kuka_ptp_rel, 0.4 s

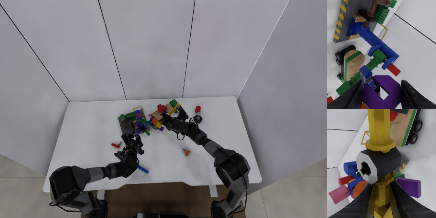R joints 33 103 -72 30 17 43, 401 -14 200, 54 53 -66, -34 -57 -74, 16. L joints -57 86 -37 -84 -51 -76, 320 134 192, 90 2 -43, 33 60 73, 42. Camera -105 -28 1071, 56 1 -83, 2 -100 -1

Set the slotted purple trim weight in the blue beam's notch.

R: PTP_REL {A1 0.01, A2 0.00, A3 0.00, A4 -0.06, A5 0.00, A6 -0.02}
R: GRIP(0.0)
L: PTP_REL {A1 0.16, A2 1.20, A3 0.25, A4 1.07, A5 -0.21, A6 -1.81}
L: GRIP(0.0)
